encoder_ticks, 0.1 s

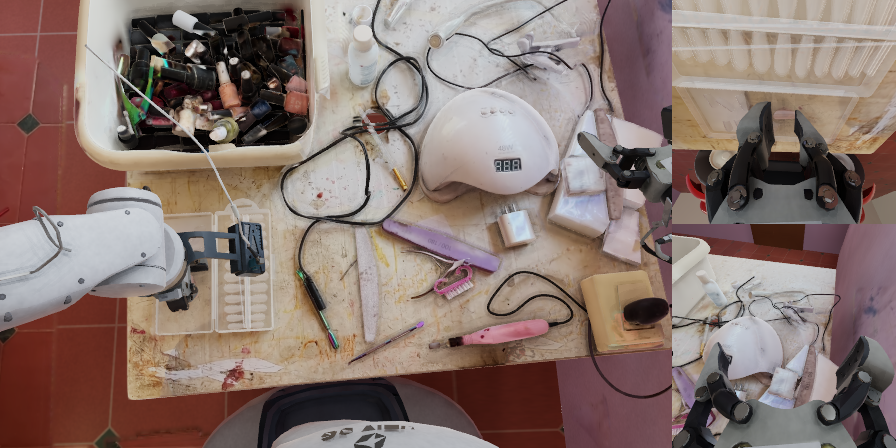R joints -107 -59 119 -126 -43 -15 48, 453 -350 190, 93 24 -29, 25 -97 -1, 126. L joints -8 -42 40 -113 21 -20 -50, 331 215 14, 1 -5 -100, -100 -5 0, 22. Camera 169 24 853, 26 -2 -96, -9 -100 0
826,1375,3407,609,1556,1875,2595,126,1956,1568,2498,764,2293,1820,1484,22

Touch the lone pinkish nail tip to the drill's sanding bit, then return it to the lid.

826,1375,3407,609,1556,1875,2595,126,1956,1568,2498,764,2294,1820,1485,17
